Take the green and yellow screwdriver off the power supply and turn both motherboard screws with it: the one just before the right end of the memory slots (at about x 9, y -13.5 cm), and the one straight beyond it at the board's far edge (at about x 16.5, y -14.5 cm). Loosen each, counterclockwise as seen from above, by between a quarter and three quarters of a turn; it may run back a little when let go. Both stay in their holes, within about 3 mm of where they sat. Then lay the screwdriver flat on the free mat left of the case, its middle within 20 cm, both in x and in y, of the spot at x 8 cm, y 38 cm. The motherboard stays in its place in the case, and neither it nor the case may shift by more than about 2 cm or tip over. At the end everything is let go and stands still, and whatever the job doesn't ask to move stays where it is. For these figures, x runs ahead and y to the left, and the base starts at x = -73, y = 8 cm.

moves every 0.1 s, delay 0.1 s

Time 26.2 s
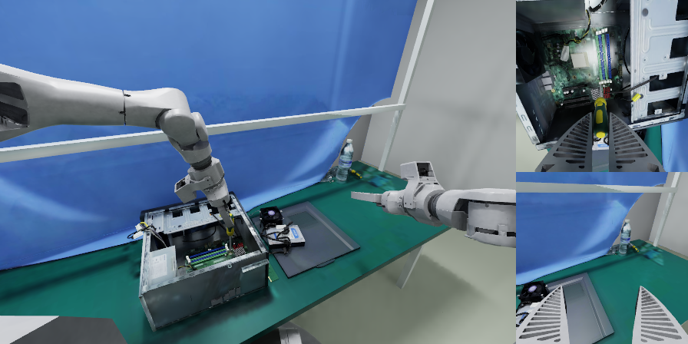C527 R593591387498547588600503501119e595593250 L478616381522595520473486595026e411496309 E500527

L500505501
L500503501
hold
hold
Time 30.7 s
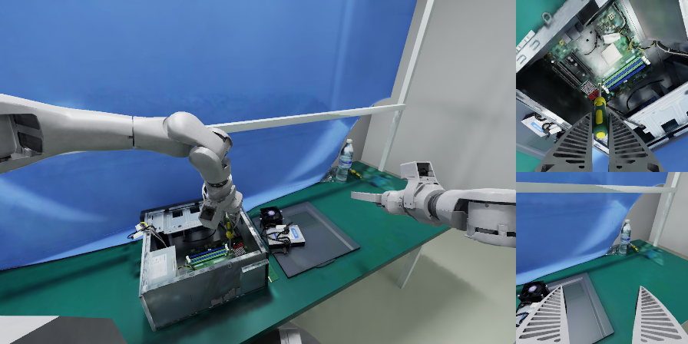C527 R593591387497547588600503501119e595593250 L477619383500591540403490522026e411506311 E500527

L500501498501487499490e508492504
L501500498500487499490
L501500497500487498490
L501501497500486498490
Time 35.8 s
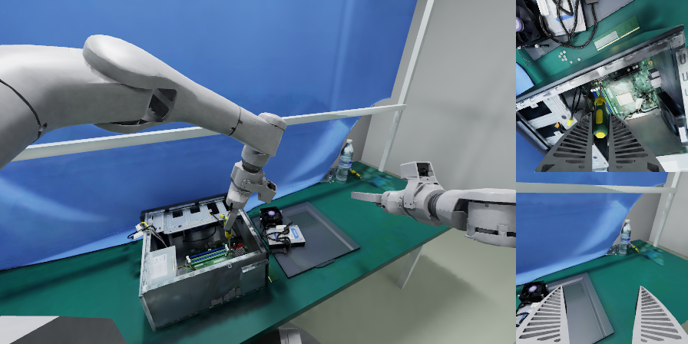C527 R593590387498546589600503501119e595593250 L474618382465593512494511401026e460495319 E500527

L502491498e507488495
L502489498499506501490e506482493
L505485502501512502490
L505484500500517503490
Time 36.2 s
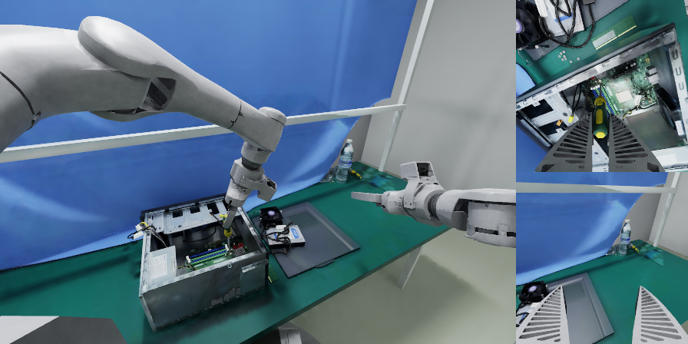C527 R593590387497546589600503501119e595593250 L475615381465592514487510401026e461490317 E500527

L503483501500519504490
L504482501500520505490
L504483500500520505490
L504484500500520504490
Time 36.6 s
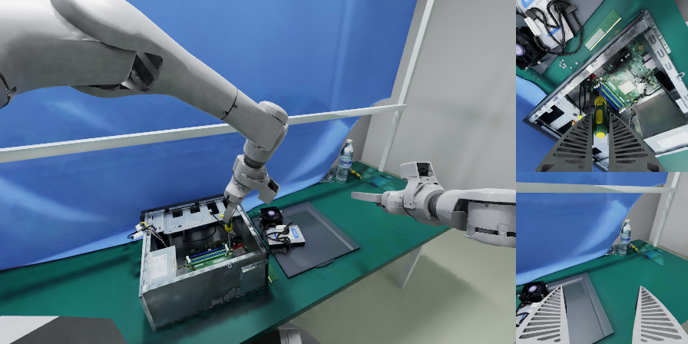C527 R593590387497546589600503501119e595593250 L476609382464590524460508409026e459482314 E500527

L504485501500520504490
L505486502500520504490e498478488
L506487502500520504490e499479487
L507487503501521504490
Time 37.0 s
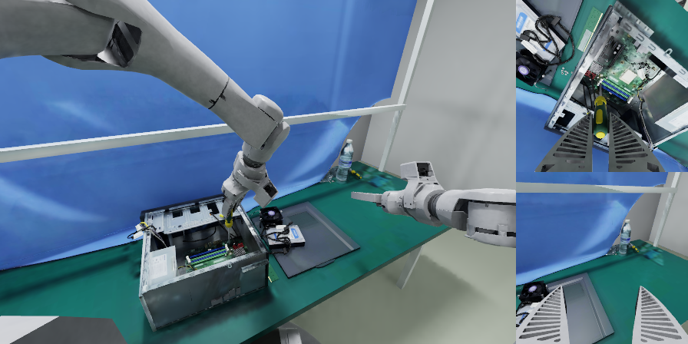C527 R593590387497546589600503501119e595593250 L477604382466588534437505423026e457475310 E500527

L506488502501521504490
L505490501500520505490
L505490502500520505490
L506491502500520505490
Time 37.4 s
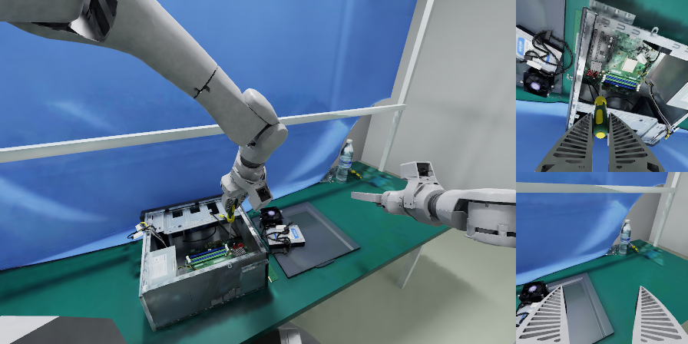C527 R593590387497546589600503501119e595593250 L479601383472586543417501444026e456469306 E500527

L505491501500519505490
L505491501500519505490
L504491501500520505490
L504492500500520505490
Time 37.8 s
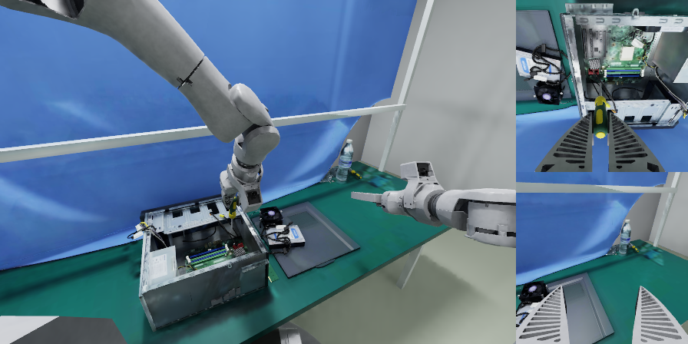C527 R593590387497546589600503501119e595593250 L480598385478584551405494469026e454464302 E500527

L503493500499519506490
L502494501499519506490e491492493
L501494501500519506490e490493494
L499497500500519506490
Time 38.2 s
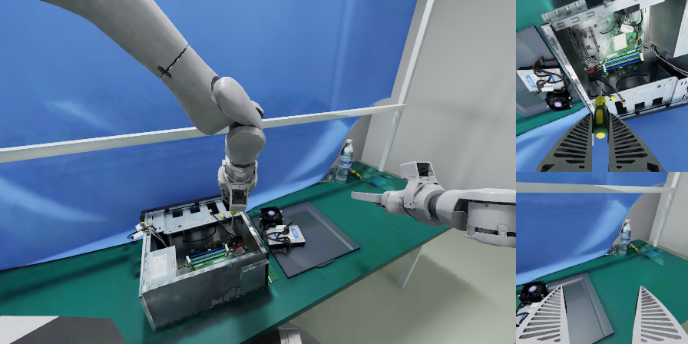C527 R593590387497546589600503501119e595593250 L481596385486582555401486495026e451461299 E500527

L498498500499519506490
L496500500499519506490
L494502501499519506490
L493505501499519506490
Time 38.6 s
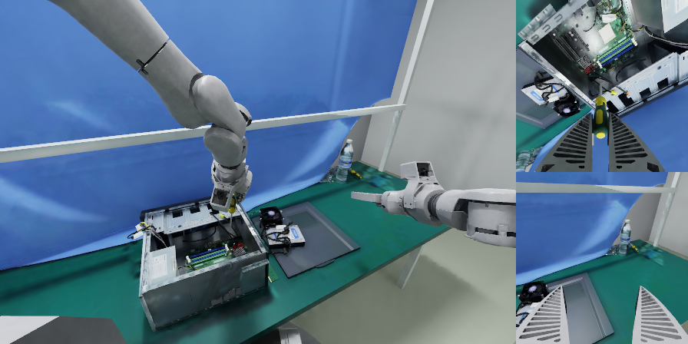C527 R593590387497546589600503501119e595593250 L480596386493582557404479519026e449459297 E500527

L492506501499519506490
L492508501498519506490
L492508501498519506490
L493508503499518506490
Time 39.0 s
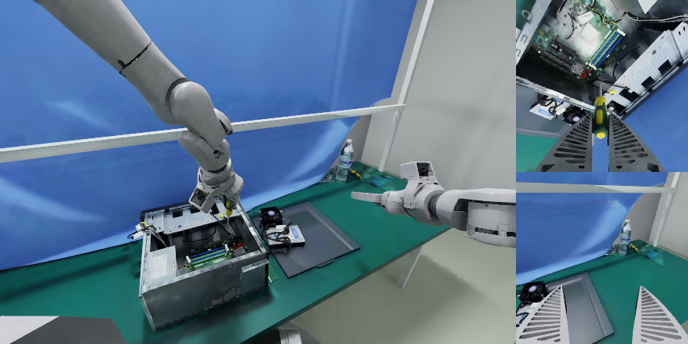C527 R593590387497546589600503501119e595593250 L477600387503583556417471548026e446459296 E500527

L495508503498518506490e488505505
L497509503498519506490e488506506
L496511502497518506490
L497512503496518506490
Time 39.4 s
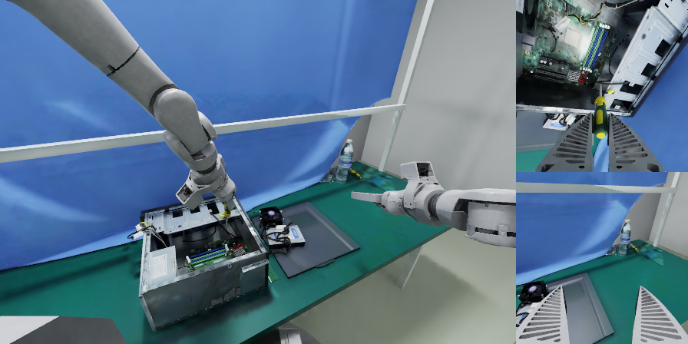C527 R593590387497546589600503501119e595593250 L476603388511585552436466569026e444461298 E500527

L499513505497518506490
L497517506497518506490e492515514
L498519507496517506490e489518516
L496514505497509503490
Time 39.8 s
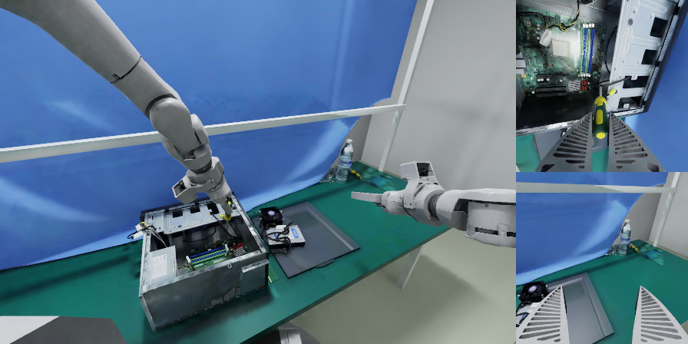C527 R593590387497546589600503501119e595593250 L476609390517588544459465585026e443464302 E500527

L496512504498507502490
L497511505498508502490
L499509506498506502490
L500507505499503501490e489510507
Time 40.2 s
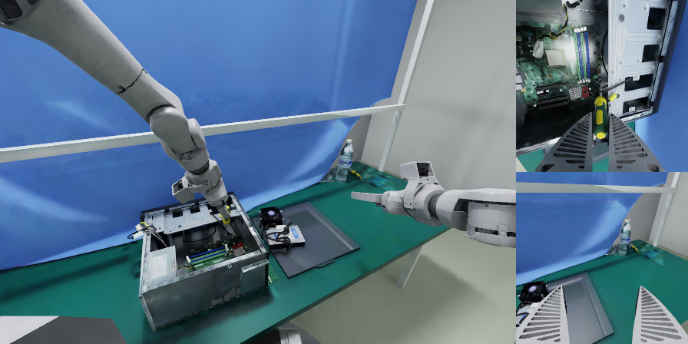C527 R593590387497546589600503501119e595593250 L474613391518590539468467589026e441469305 E500527

L501506505e485510506
L497508504
L497507504
L499505504
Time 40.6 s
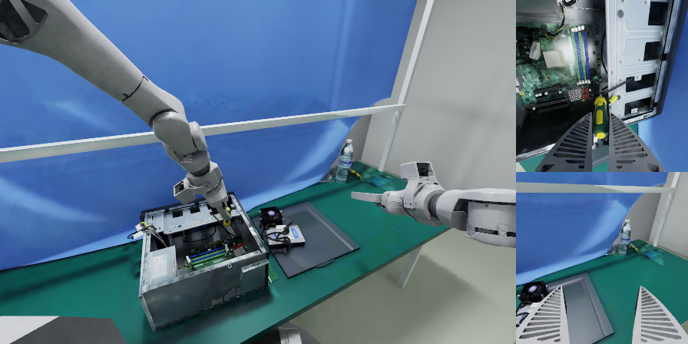C527 R593590387497546589600503501119e595593250 L474616392518590539469468590026e439472307 E500527

L500505504
L500504504e491506503
L501501503e491505502
L498501502
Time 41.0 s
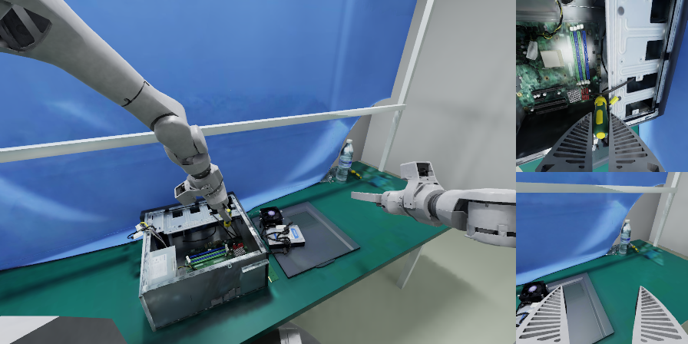C527 R593590387497546589600503501119e595593250 L474618392519590539469468590026e438473308 E500527

L499500503
L499499503
L499499503
L500499502
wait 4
L498502499
L497503498
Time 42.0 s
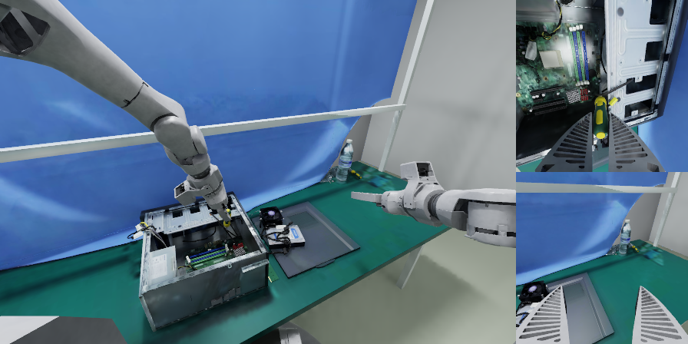C527 R593590387497546589600503501119e595593250 L474617393518590539469467589026e436474308 E500527

L498504497
L500504498
L501504498
L501503498e494503501
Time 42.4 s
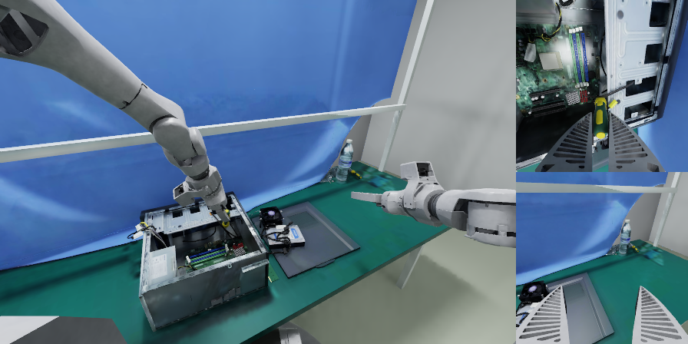C527 R593590387497546589600503501119e595593250 L473618393518590540469467589026e436474308 E500527

L501501499e494502501
L500502498
L500502498
L501501498
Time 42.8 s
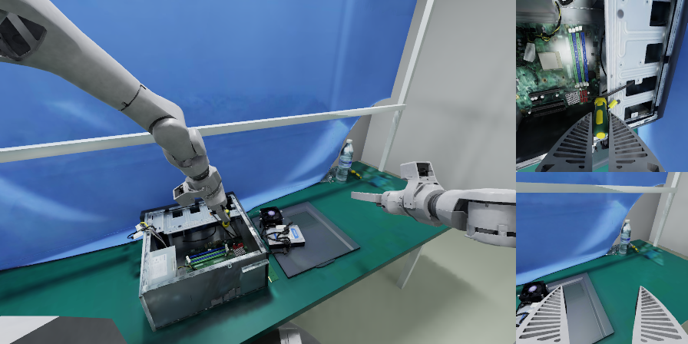C527 R593590387497546589600503501119e595593250 L473618393518590540469467589026e435475309 E500527

L501501498
L501501498
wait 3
L501502499
L501503499
L500503499
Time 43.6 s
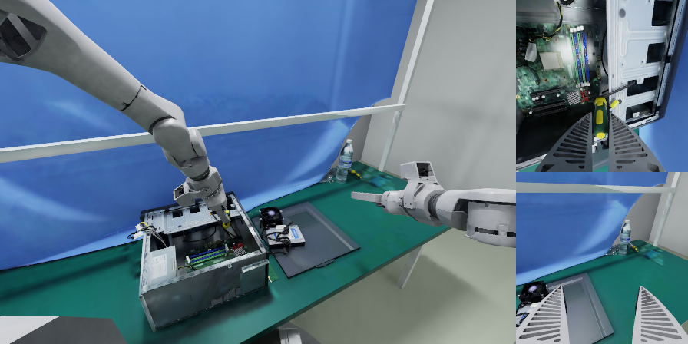C527 R593590387497546588600503501119e595593250 L474619392518590539469467589026e435475309 E500527

L500503500
L500503500
L499503500
L499503500
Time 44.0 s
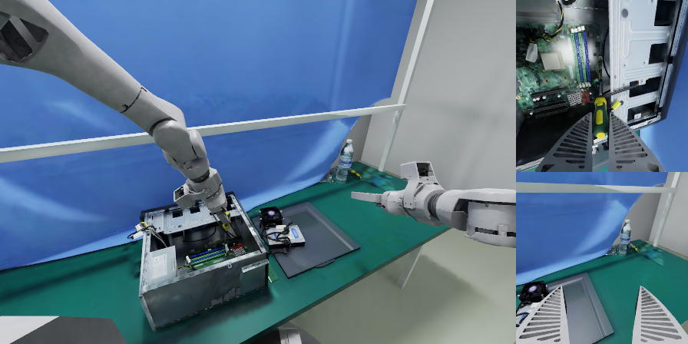C527 R593590387497546588600503501119e595593250 L474620392518590539469468589026e435476309 E500527

L499505500
L499504500e494505502
L498504500e494504502
L496504499
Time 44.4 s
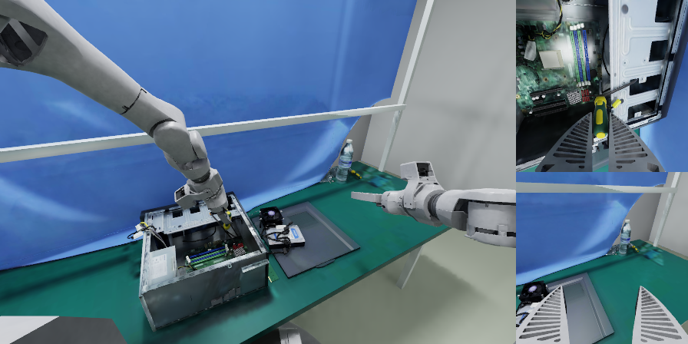C527 R593590387498546589600503501119e595593250 L475620392519590539470467589026e434476309 E500527

L496504499
L495504499
L495504499
L496504499
L496504499
L495504499
L495504499
L496504499
L496504499
L495504499
L495501499
L495497499
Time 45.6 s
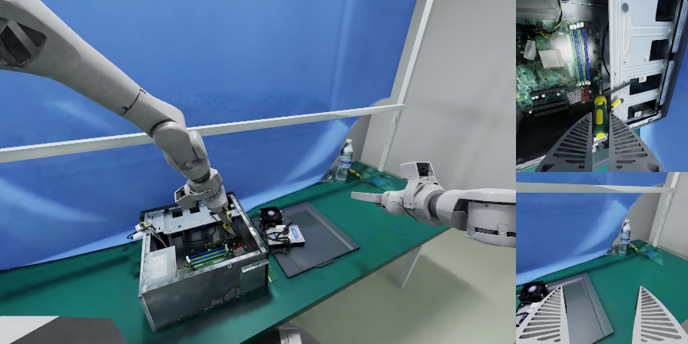C527 R593590387497546589600503501119e595593250 L475620392519590540469467589026e433476309 E500527

L496495499
L499494500501501499490
L501494501501502498490
L502495502501503497490
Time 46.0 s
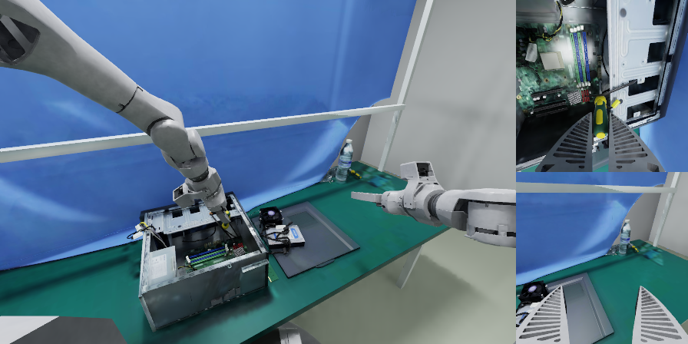C527 R593590387497546589600503501119e595593250 L474619391520590539470467590026e432475308 E500527

L502496502501502498490
L501498502
L501498502
L501498502
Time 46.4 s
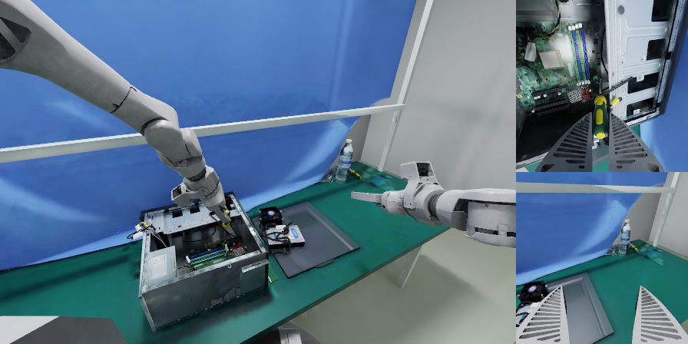C527 R593590387497546589600503501119e595593250 L474618392522589539472467590026e430475308 E500527

L501499502
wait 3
L499501502
L498502502
L499503501
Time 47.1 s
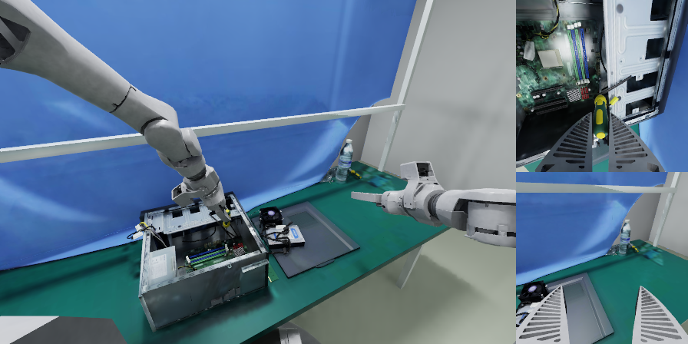C527 R593590387497546589600503501119e595593250 L474618392522589540471467590026e430475308 E500527

L499504500
L500503500
hold
hold
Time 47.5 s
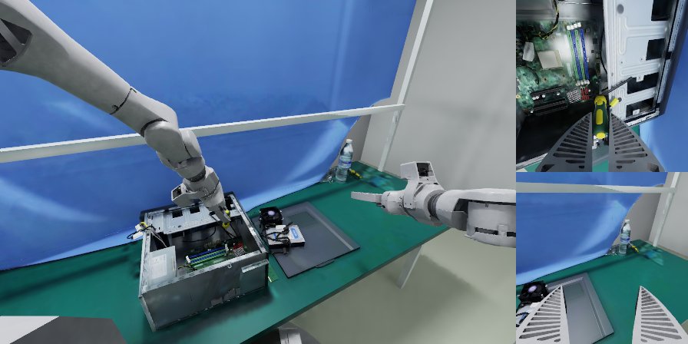C527 R593590387497546589600503501119e595593250 L474619392522589540471467590026e430476308 E500527

hold
L500502500
L501503500
L501503500
L501503500
L501503500
L500503499
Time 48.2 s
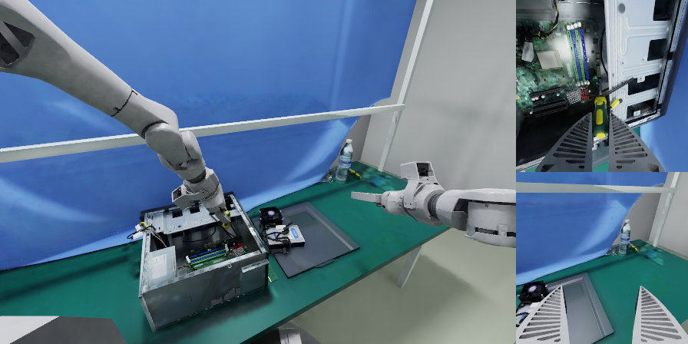C527 R593590387497546589600503501119e595593250 L474620392522589540471467590026e431477309 E500527

L500503499
L500504499
L499504499e494504501
L499502499e494504501
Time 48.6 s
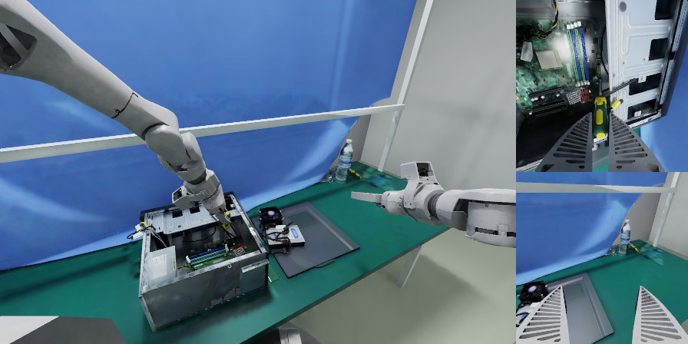C527 R593590387497546589600503501119e595593250 L474620393522589540472466590026e430477309 E500527

L499502498
L499502498
L499501498
L499501498
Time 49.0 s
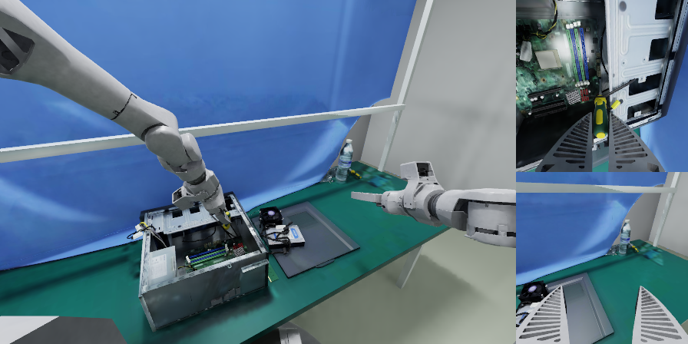C527 R593590387497546589600503501119e595593250 L474621393522589540471467590026e429478309 E500527

hold
hold
hold
L500501501500498499490
L500500502500496499490
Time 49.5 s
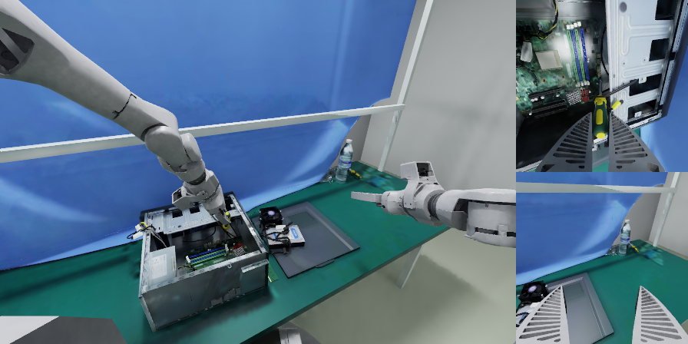C527 R593590387497546589600503501119e595593250 L474621392522589540471467590026e429478309 E500527

L500500502500493497490
L500500501501490497490
L500501501502488496490
L500501501502487496490
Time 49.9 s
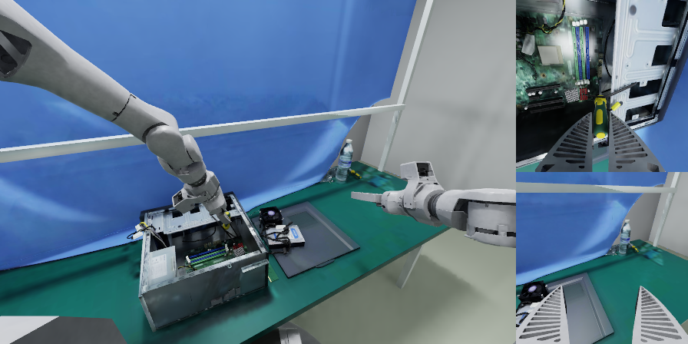C527 R593590387497546589600503501119e595593250 L474621393521588543461467586026e428479309 E500527

L499501501501487496490
L499500501501487496490
L499500500502487496490
L499501500502487496490
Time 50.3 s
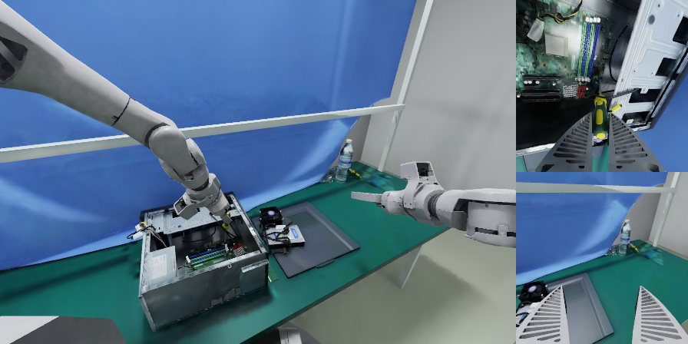C527 R593590387497546589600503501119e595593250 L473620393517585550442468575026e425480309 E500527

L500501501502486495490
L500501501502486495490
L500501501502487496490
L500501501502487496490
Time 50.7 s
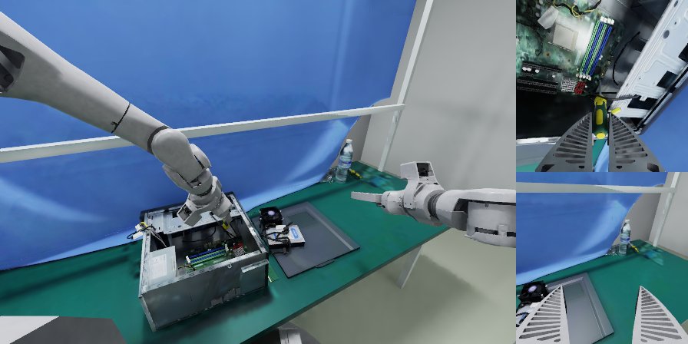C527 R593590387497546588600503501119e595593250 L473620393512583555428469562026e423482309 E500527

L500501501502486495490
L500501501501486495490
L500501501501487495490
L500501501502487496490
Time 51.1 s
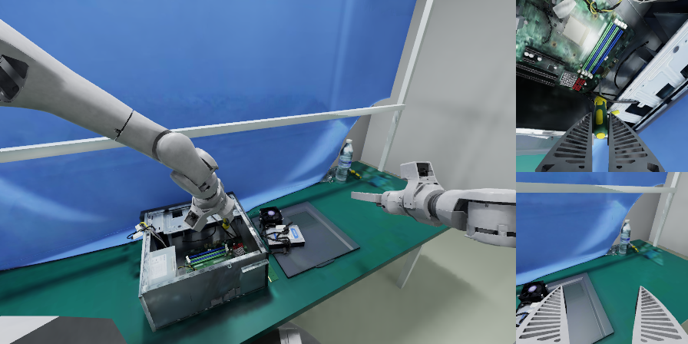C527 R593590387497546588600503501119e595593250 L473620393507581558417472549026e423485310 E500527

L500501501502486496490
L500501501502486495490
L500501501502486495490
L500502501502486495490
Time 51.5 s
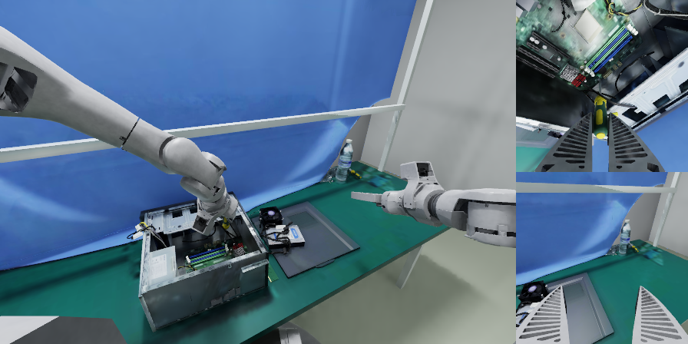C527 R593590387497546588600503501119e595593250 L473620394499579561407477530026e423488312 E500527

L500502501502486496490
L500502500502487496490
L500502500501487495490e501512505
L499502500501486495490
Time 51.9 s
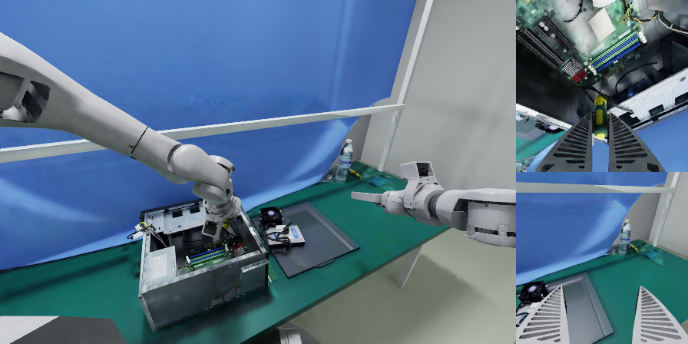C527 R593590387497546588600503501119e595593250 L473620394493578562403481512026e424492314 E500527

L498502500501486495490
L499503499502486496490
L499502499502486496490
L500502499501486496490
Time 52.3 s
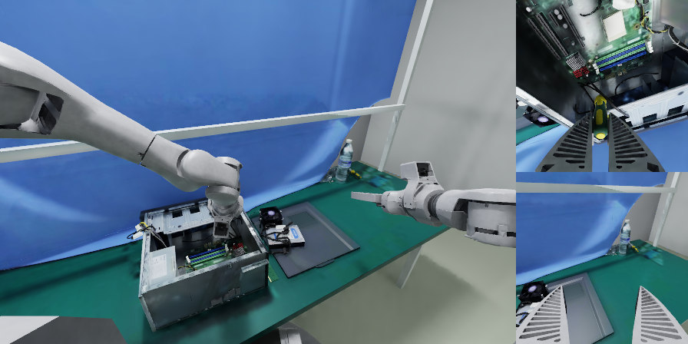C527 R593590387497546588600503501119e595593250 L472620394486577562401487493026e426496316 E500527

L499502500501486496490e518500506
L499502500502486496490e521498506
L499501500502486496490
L499501500502486496490
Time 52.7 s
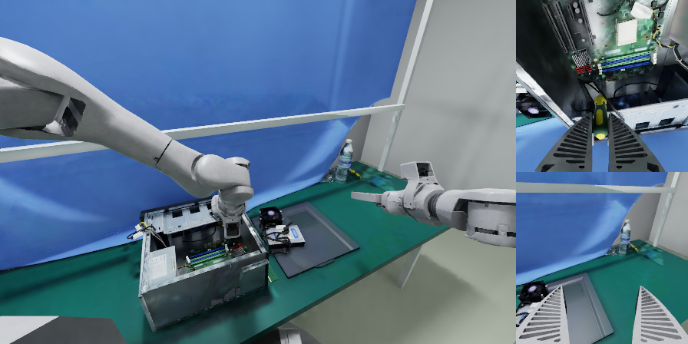C527 R593590387497546588600503501119e595593250 L472620394478577561404493475026e432497318 E500527

L498501500502486496490e520499504
L498501500502486496490e523495504
L499500501502487496490
L499500501502487496490
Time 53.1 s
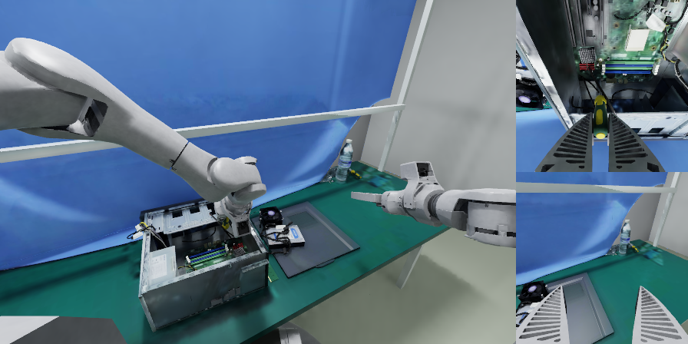C527 R593590387497546588600503501119e595593250 L472620393472576558410499457026e439497320 E500527

L499501501502486496490e520499502
L498501500502485496490e524496502
L499500501502486496490
L499500501502487496490
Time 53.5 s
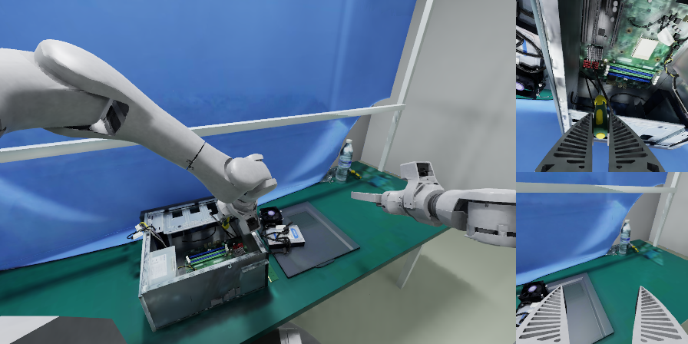C527 R593590387497546588600503501119e595593250 L472620393466577554419505441026e446498321 E500527

L499500500502486496490
L498501500502486496490e521498500
L498501500502486496490e523496499
L499499501502487496490
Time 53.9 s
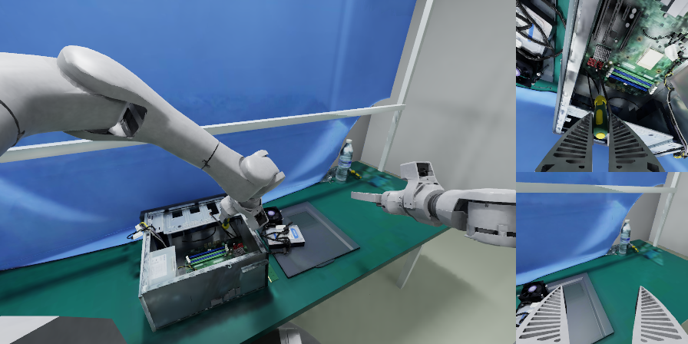C527 R593590387497546589600503501119e595593250 L471620393461578549432511428026e451499321 E500527

L499500501502486496490
L498501500502485496490e517503499
L498501500502486496490e519501499
L499500501502487497490
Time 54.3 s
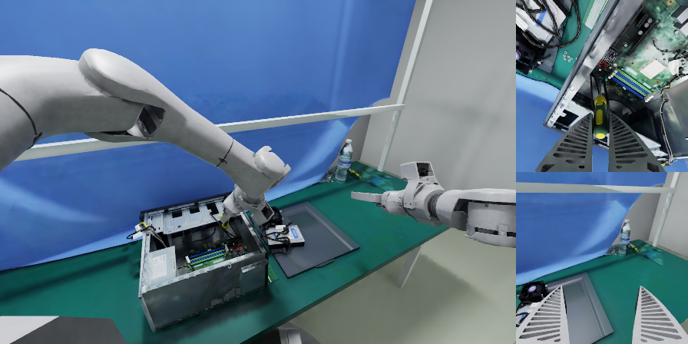C527 R593590387497546589600503501119e595593250 L471620393457579543447517417026e457500321 E500527

L499500501502486496490
L499500500502486496490
L498500500502486496490e516503498
L498501500502486496490e518501497
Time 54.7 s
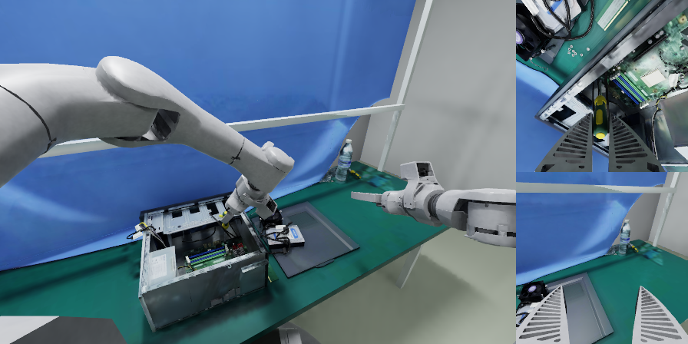C527 R593590387497546589600503501119e595593250 L471620393454581537465521409026e462502320 E500527

L499500500502486497490
L499500500502486497490
L499500499502486496490
L498501499502486496490
